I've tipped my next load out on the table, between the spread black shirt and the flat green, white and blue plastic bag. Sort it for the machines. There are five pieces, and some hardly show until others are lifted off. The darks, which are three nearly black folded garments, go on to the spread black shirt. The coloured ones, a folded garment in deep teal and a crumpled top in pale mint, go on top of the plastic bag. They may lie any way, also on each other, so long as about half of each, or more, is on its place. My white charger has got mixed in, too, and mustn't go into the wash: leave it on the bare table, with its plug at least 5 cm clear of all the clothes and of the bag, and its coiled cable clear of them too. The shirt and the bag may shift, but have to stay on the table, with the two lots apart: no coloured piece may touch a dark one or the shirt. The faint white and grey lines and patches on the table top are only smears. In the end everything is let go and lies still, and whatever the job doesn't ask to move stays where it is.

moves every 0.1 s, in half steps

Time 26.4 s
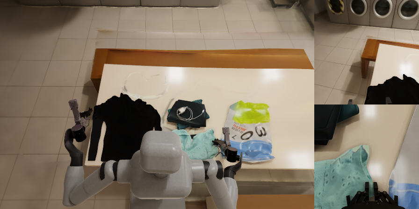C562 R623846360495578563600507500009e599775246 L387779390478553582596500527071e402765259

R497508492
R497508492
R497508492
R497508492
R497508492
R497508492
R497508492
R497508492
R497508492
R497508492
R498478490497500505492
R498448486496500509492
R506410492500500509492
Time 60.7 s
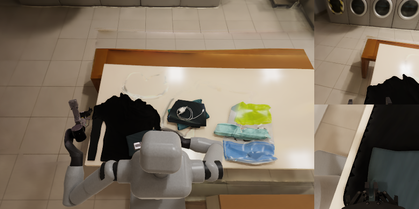C562 R482837331445582484473500596009e595775323 L387779390478553582596500527071e402765259

R502510496
R501508498
R498508499
R499508497
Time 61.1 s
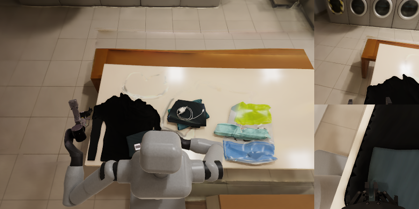C562 R482839330445582484473500596009e595776322 L387779390478553582596500527071e402765259

R501508498
R500506500
R499502502502500501527e500506491
R498498504502500501527e500506491
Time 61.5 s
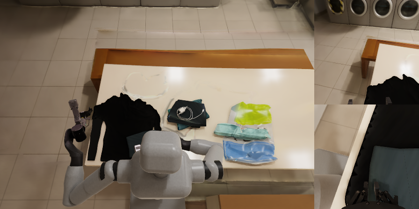C562 R483841329445582484473500596022e596777321 L387779390478553582596500527071e402765259

R496494505499502502521
R495492506501502503505
R496494505
R498494504
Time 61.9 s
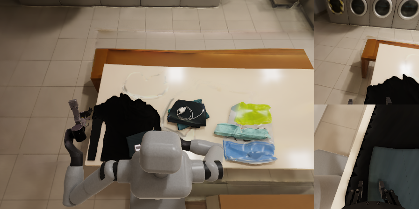C562 R482841329444582485473500596035e596777321 L387779390478553582596500527071e402765259

R498496504
hold
hold
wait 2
R504472502502498496500
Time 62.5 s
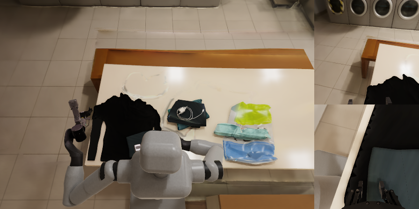C562 R482840329445582485473500596035e596776321 L387779390478553582596500527071e402765259

R506442505505496494500
R521420532510492493500
R540416552512490492500
R556422574513492491509
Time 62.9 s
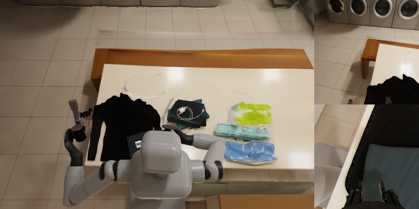C562 R488825335450586486468497595036e599769328 L387779390478553582596500527071e402765259

R562430580513492491509
R560438579513494491509
R555444572510494492505
R546454559509494495505
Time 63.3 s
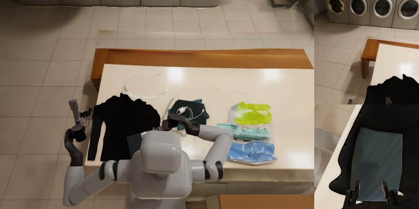C562 R500814349456589489462493592047e605757335 L387779390478553582596500527071e402765259

R538464551509496495500
R536474545507498494505
R536476545507496494500
R538480546505496494500
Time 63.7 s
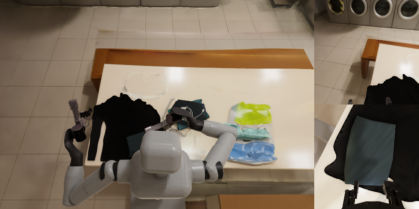C562 R507808357460591491458490590052e609749336 L387779390478553582596500527071e402765259

R537482548507498494500
R539486549507498494500e516456508
R541488545505496494500e516452508
R543494549507496494500
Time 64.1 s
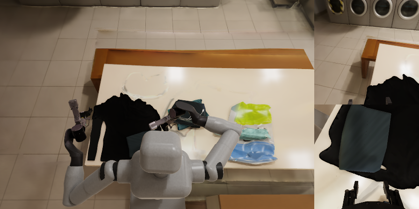C562 R515806366463593494455488589052e612742338 L387779390478553582596500527071e402765259

R543498546505496494500
R543504544505498494500
R541504545505498494500e509466504
R543506544505498494500e508462506
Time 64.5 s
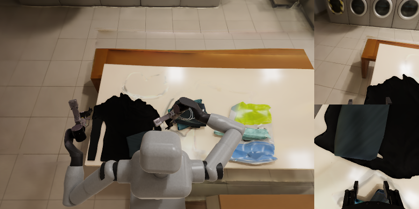C562 R523806375467594496452487587052e614738338 L387779390478553582596500527071e402765259

R543504549507498494500
R543506546505498494500
R543508544503496493500
R542506544504496495500
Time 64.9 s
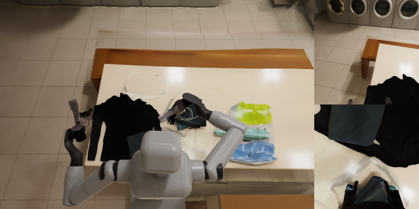C562 R531807384470595499449485585052e614734338 L387779390478553582596500527071e402765259

R542506544504498495500e502472505
R542508544505498494500e499468506
R544506547506496492500
R541506545505496494500
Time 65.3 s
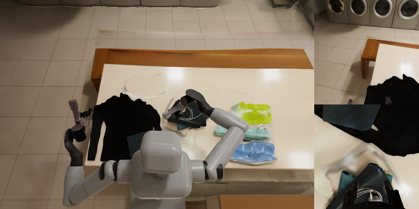C562 R539809392474596501446484582052e614730339 L387779390478553582596500527071e402765259

R540506543504498495500
R540506543504498495500
R540506543505496494500e493480510
R540506543505496494500e490476511
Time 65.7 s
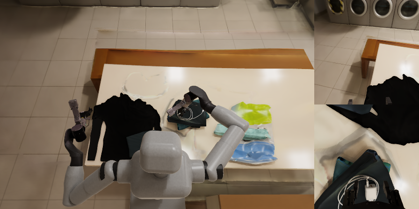C562 R547810401477597504443483580052e614728340 L387779390478553582596500527071e402765259

R541504545505496494500
R525502527
R520504523503500497500
R521504525503498497500
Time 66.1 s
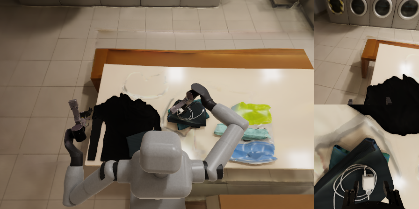C562 R553811407479598506441483579052e612727341 L387779390478553582596500527071e402765259

R523504526502498496500e490484508
R515502516e491482509
R515500516503498497500
R513502515
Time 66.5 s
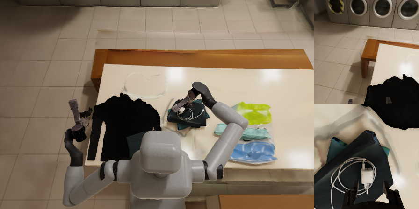C562 R556811410480598507440482578052e611725342 L387779390478553582596500527071e402765259

R511502514
R510502511501500498500
R508502510
R509502509502500496500e492484507
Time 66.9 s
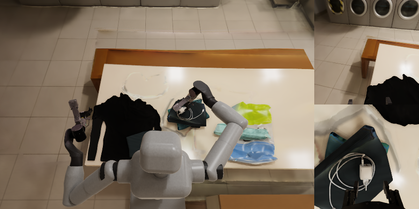C562 R558812413481598507439482578052e610725342 L387779390478553582596500527071e402765259

R509504509e492482507
R507500508
R504498506
hold
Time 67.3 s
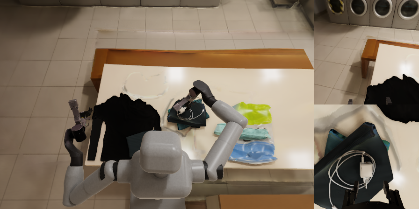C562 R559812414482598508439483577052e610723343 L387779390478553582596500527071e402765259

hold
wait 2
R500522500
R500544500
R502558496
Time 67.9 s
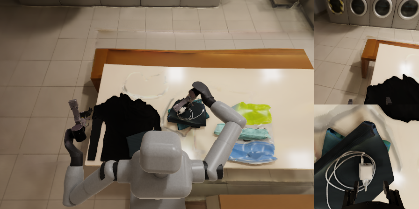C562 R559817414482598509439482577052e608725344 L387779390478553582596500527071e402765259

R502556496
R499536497
R499530497
R497530501
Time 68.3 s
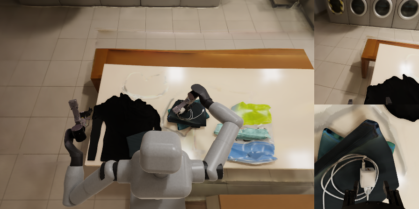C562 R559824415482598508439482577052e606728345 L387779390478553582596500527071e402765259

R499526497
R499520497
R500520500
R498520499
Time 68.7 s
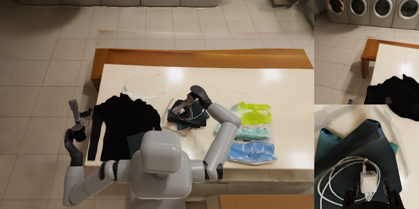C562 R558828415482598508439482577052e605730345 L387779390478553582596500527071e402765259

R499514497
R498512499
R500514500
R498516499
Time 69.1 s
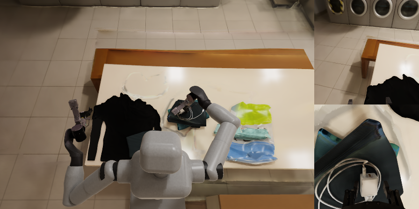C562 R558830415482598508439482577052e604731346 L387779390478553582596500527071e402765259

R499516497
R499512497
R501508498500498500460
R500504500500498500460
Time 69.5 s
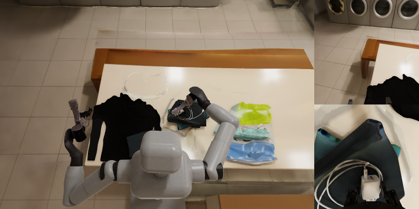C562 R558831415482598508439482577038e603732346 L387779390478553582596500527071e402765259

R501502498500500500460
R501502498500500500465
R501502498500500500465
R501502498500500500465
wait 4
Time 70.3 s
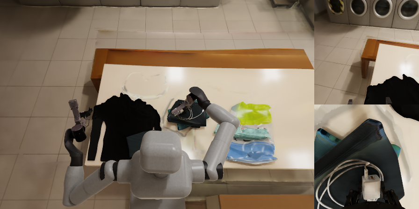C562 R558831415482598508439482577036e604731346 L387779390478553582596500527071e402765259

R501474498501500503490
R503446499503500503490
R505408504507500508490
R502388505510500511490
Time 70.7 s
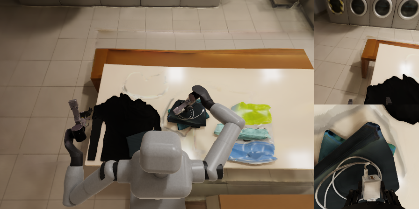C562 R559821413478597510439479576036e610727342 L387779390478553582596500527071e402765259

R509382495512502517490
R509382485515502520490
R515384476516502523490e576484423
R514384475516502523490e568492419
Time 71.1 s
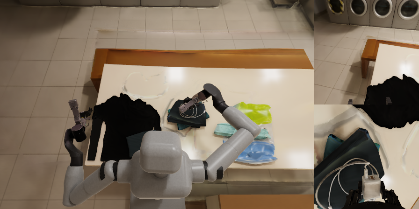C562 R561798409465592519444464575036e624721330 L387779390478553582596500527071e402765259

R517388473516504523490
R516386470516502523490
R518384471516502523490
R519386469517504521490
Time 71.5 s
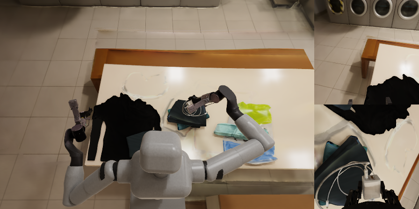C562 R565777401452583528453449572036e634719313 L387779390478553582596500527071e402765259

R523390464515504520490
R523392460515502520490
R526394457516500518490
R526396453517500517490
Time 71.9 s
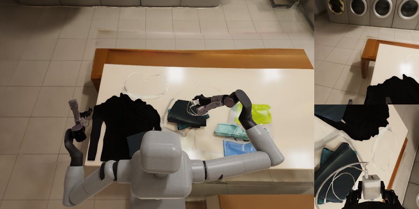C562 R569757392441573535461436567036e639719297 L387779390478553582596500527071e402765259

R529398452515500516490
R529400447515498516490
R532402444517498515490
R534406441516498514490
